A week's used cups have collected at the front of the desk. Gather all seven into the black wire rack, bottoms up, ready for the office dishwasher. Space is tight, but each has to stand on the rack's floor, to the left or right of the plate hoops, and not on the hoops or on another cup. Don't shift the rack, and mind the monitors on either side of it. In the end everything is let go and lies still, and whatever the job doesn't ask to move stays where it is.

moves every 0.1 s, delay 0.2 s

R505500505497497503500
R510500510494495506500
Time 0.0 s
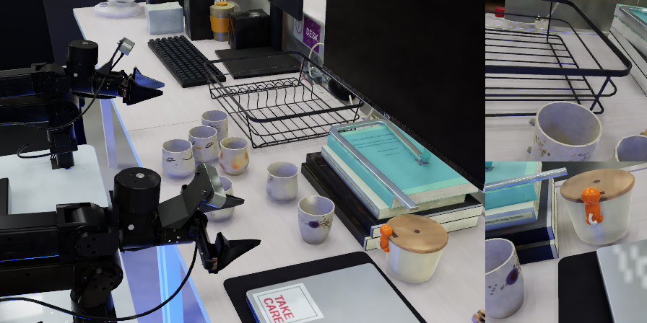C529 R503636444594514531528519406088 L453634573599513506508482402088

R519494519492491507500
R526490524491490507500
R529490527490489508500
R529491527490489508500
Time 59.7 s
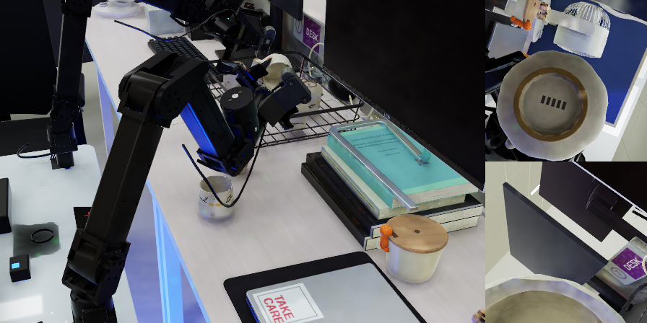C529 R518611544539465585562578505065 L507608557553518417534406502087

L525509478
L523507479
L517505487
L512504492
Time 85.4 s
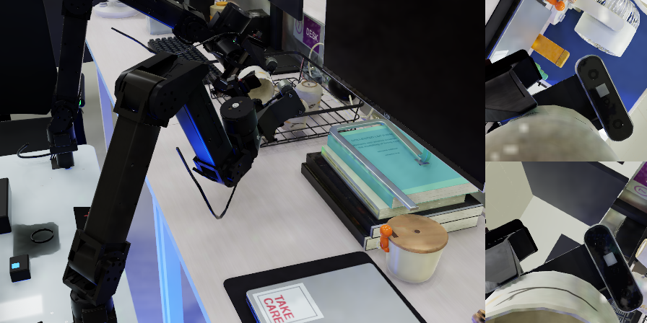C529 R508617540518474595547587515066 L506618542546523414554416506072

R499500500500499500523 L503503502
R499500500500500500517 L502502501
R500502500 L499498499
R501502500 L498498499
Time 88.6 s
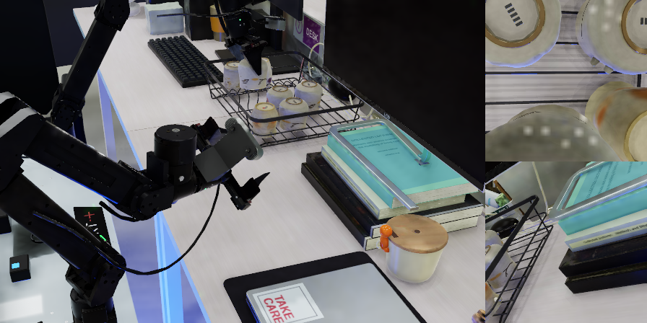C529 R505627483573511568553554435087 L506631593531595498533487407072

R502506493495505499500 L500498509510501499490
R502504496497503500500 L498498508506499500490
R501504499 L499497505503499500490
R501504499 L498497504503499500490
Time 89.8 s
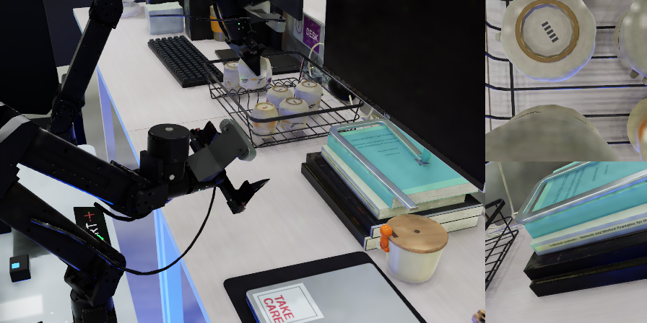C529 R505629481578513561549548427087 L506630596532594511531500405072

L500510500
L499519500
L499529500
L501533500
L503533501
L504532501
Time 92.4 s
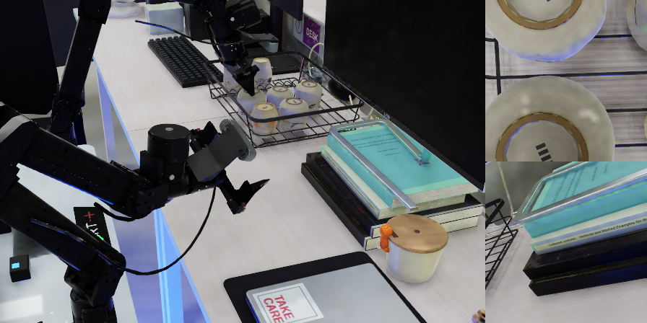C529 R505629481578513561549548427088 L501639594533594511530500405081

L485471495499500501506
L486474495
L488479495
L489482496
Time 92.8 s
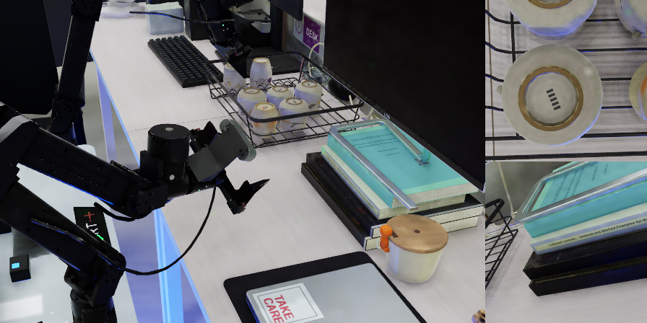C529 R505629481578513561549548427088 L497628593533594511531500405087

L491484496
L492486497
L493488497
L494490497
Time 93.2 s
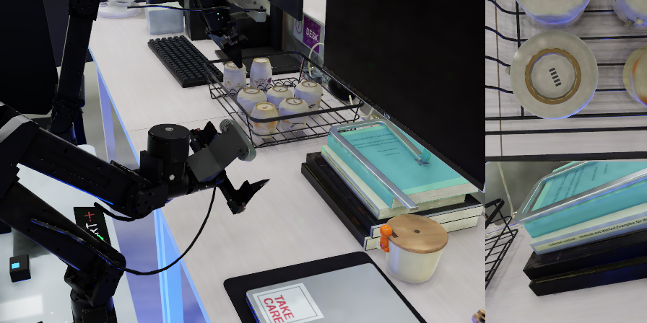C529 R505629481578513561549548427088 L494622592533594511531500405087

L494491497
L495491497
L495491498
L495491498
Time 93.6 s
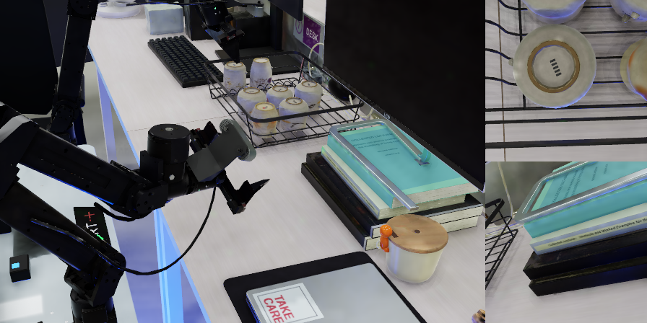C529 R505629481578513561549548427088 L493619591533594511531500405087

L495492498
L495491498
L496494498
L497496498
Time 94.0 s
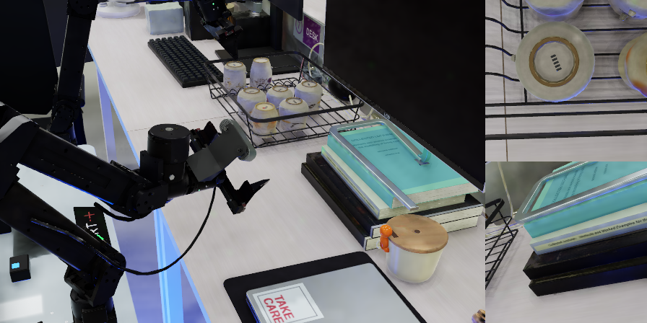C529 R505629481578513561549548427088 L492617591533594511531500405087

L498498498
L498498498
L498498499
L498498499
L498498499
hold
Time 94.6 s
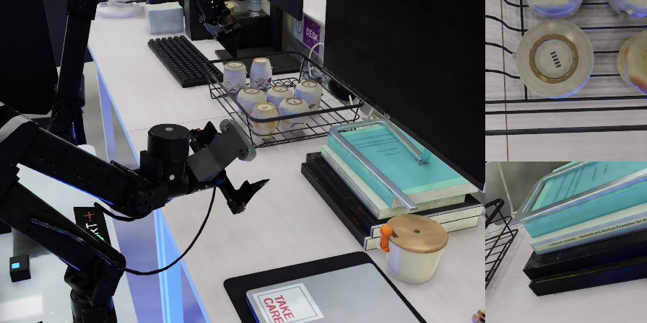C529 R505629481578513561549548427088 L491616591533594511530500405087

hold
hold
hold
hold
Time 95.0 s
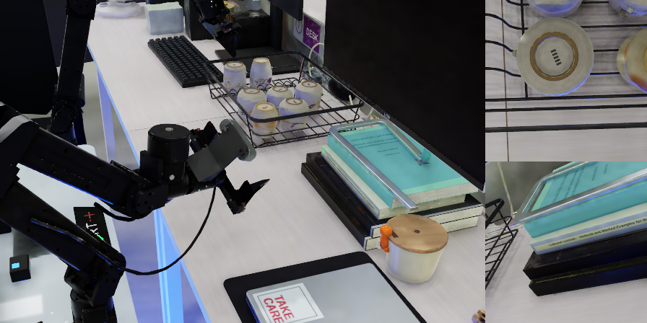C529 R505629481578513561549548427088 L491616591533594511531500405087

hold
hold
hold
hold
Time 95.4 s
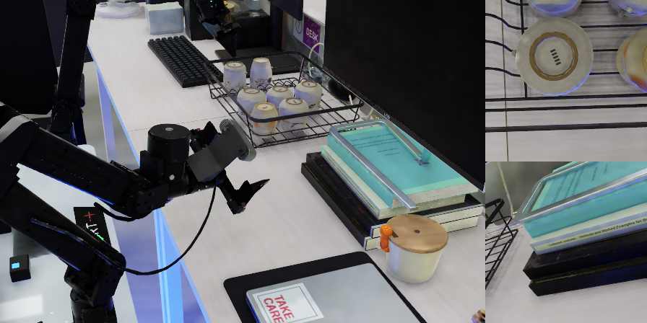C529 R505629481578513561549548427088 L491616591533594510531500405087

hold
hold
hold
hold
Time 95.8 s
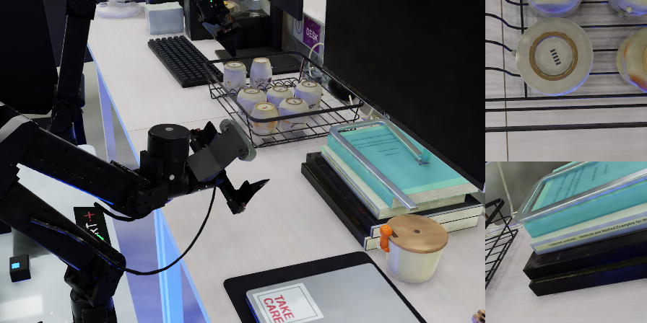C529 R505629481578513561549548427088 L491616591533594510531500405087

hold
hold
hold
hold
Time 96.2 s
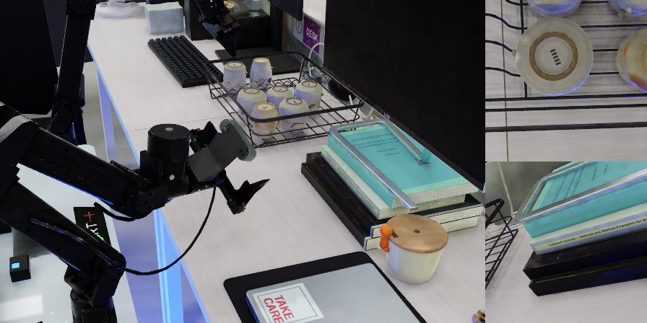C529 R505629481578513561549548427088 L491616591533594510531500405087

done
